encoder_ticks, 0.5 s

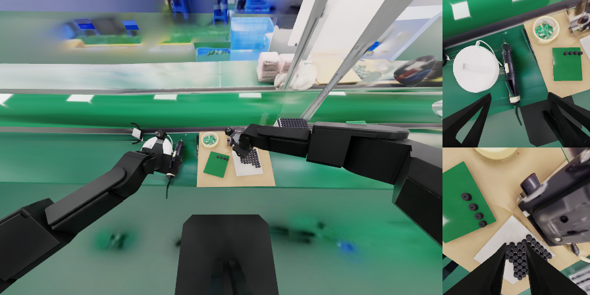R joints -49 21 91 -75 -59 -10 59, 530 -66 41, 8 9 -99, 77 -63 1, 31. L joints 6 -46 -42 113 41 30 -53, 454 239 126, 47 -13 -87, -27 -96 0, 99. Torso joints 20. Base. Camera 216 27 632, 50 0 -87, 0 -100 0
1489,2290,3084,1199,1375,1937,2715,31,2114,1524,1567,3334,2510,2389,1440,99,20,0,0,2048

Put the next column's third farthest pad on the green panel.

1491,2287,3088,1201,1376,1937,2715,32,2114,1524,1567,3334,2510,2389,1440,100,20,0,0,2048
